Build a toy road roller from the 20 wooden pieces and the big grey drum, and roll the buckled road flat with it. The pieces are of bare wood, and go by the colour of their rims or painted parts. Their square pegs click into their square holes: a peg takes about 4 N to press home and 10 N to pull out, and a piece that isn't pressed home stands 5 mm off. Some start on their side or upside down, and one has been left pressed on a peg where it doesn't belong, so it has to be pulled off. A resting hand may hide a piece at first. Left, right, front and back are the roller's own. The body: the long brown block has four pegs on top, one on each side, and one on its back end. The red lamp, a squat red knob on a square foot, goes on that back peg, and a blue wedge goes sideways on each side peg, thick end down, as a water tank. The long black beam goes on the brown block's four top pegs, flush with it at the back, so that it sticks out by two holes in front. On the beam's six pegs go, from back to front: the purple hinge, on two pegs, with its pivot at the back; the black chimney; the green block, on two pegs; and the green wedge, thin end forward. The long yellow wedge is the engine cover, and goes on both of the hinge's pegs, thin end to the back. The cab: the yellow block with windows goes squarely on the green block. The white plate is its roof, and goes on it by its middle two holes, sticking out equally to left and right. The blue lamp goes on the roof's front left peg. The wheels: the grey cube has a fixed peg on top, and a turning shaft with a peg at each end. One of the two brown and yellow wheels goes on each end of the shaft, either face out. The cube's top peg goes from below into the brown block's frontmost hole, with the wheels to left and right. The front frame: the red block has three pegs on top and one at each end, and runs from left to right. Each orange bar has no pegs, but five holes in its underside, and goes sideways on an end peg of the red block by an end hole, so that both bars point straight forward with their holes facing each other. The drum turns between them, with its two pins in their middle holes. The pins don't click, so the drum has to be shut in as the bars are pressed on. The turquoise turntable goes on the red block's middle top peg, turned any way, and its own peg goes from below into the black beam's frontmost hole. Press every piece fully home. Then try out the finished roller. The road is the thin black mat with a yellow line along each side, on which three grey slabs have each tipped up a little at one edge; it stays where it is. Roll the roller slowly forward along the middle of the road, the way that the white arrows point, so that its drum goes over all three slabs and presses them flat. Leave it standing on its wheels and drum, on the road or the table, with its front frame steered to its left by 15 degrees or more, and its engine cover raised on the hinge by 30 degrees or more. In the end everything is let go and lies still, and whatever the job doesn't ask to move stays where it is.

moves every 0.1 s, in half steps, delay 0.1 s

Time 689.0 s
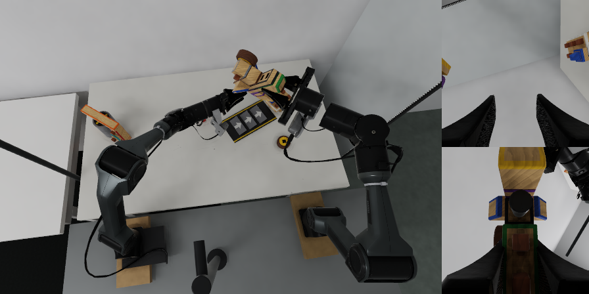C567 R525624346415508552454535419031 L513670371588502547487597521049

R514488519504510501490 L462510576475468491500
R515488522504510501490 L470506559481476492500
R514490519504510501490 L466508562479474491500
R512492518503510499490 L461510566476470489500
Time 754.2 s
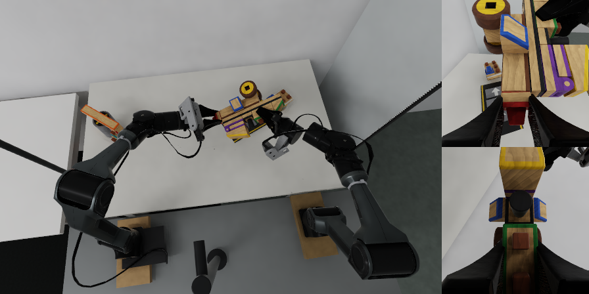C567 R527661348430520568462409487031 L495673349590535527529501404030

R509496511 L495510504
R507496507 L496510502
R507494507 L496508502
R507494507 L496508502
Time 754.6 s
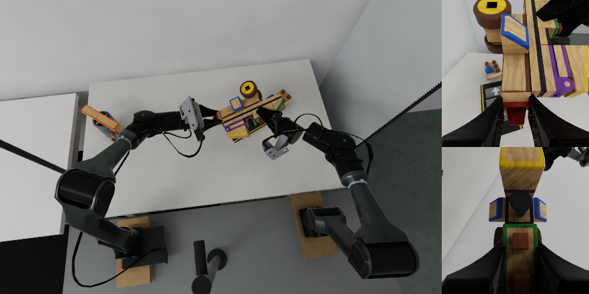C567 R527661348430520568462408487031 L495673349590535527529500404030

R506496506 L496506502
R506494506 L497506501
R506494506 L498504499
R504494505 L498504499
R504496505 L498504499
R504496505 L498504499
R504496505 L498504499
R502496501 L501502498
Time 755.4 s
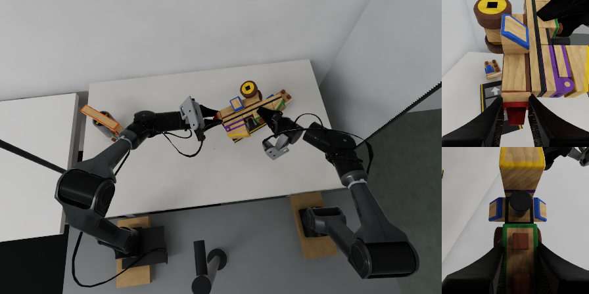C567 R527661348430520568462408488031 L495673349589535528530499405030

R498498499500500500490 L504500498
R495500497500498500490 L504500498
R494500494500496500490 L506498499
R494500494 L504498498
R493498496
R492498494 L502498501503500499520
R493498493 L502498501503500499520
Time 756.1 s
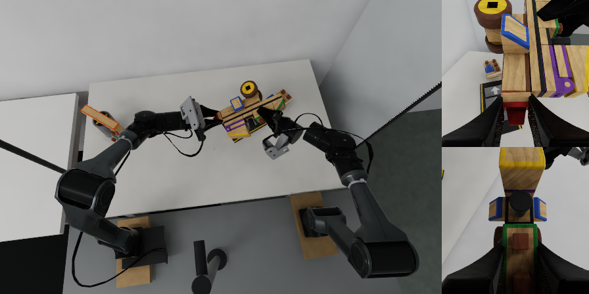C567 R527661349430521569462408489031 L495674349589536528531498405033

R493498493 L501496498503502499515
R481498482497490505490 L502498497506504502500
R472496474496486507490 L502498497506504502500
R473496475496486507490 L502498497506504502500
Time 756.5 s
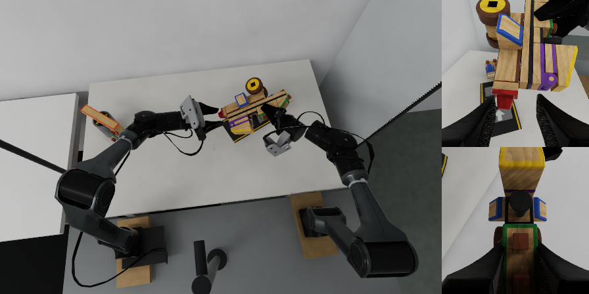C567 R530662351434521572459410489031 L495674349589535529532497405049

R481498482497490505490 L474488492
R486498488498494503490 L446478488504502501500
R493500496 L442476486
L442472505516494505500
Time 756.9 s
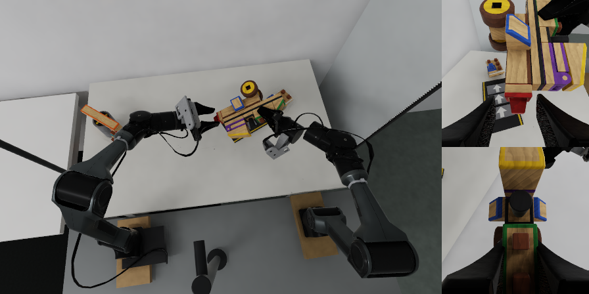C567 R527661349430521569461408488031 L490672349589535529531499405049

L442474526525488509500
L445476543534482513500
L446482556538478518500
L448484564538474518500
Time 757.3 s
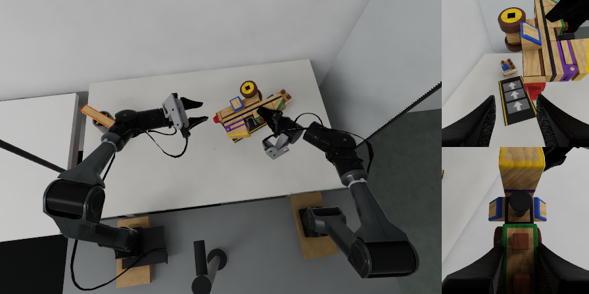C567 R527661348430521568462408488031 L481668353586535538536514408049

L449484567537474520500
L449482567536474521500
L446480567537474524500
L444478566536472526500
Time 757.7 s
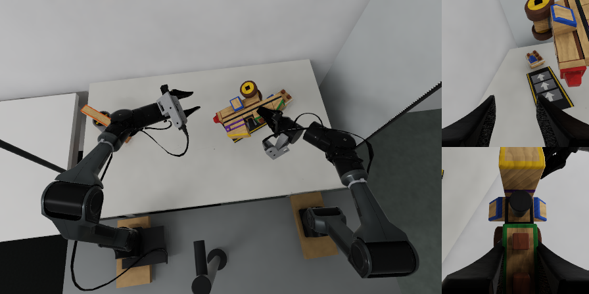C567 R527661348430521568462408488031 L474668362576535555543536417049

L443476565535472528500
L438478562533472529500
L434478560532472531500
L430480555528474533500
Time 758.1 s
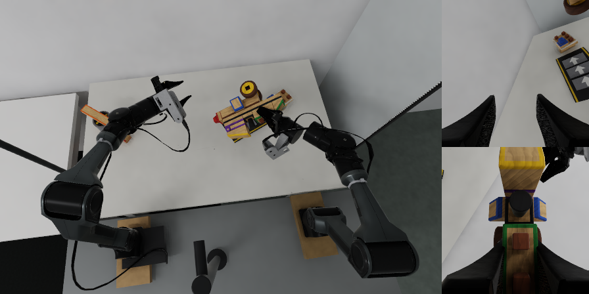C567 R527661348430521568462408488031 L465666372562534571547556432049

L429480554525474535500
L428484548521474538500
L425486544520474539500
L423490540516474542500
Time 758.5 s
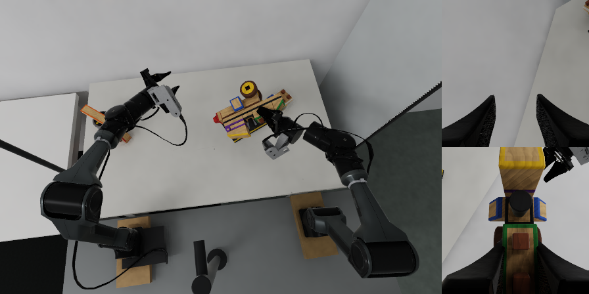C567 R527661348430521568462408488031 L455664379545534582543572446049

L421492536515474543500
L420496531509474544500
L419496525508476546500
L417496520504478545500
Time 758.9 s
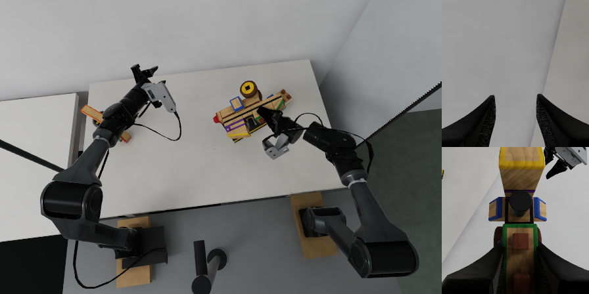C567 R527661348430521568462408488031 L442664384525537589533584456049

L418498515500480548500
L421500510497480548500
L422500506493482551500
L422502501490484551500
